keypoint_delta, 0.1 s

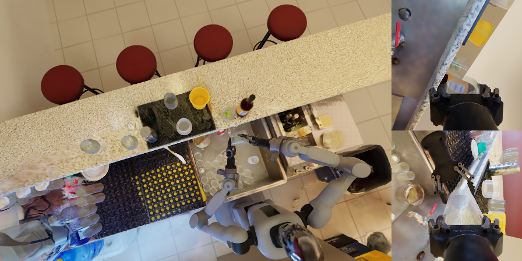R 276 1272 184, -80 52 28, -48 -85 21, 75. L 225 1296 182, 1 -25 97, -43 -88 -22, 74. Camera 1949, 0 98 18, 100 0 0

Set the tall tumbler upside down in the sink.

R500498502488470510524543492 L503503502512533506480458490
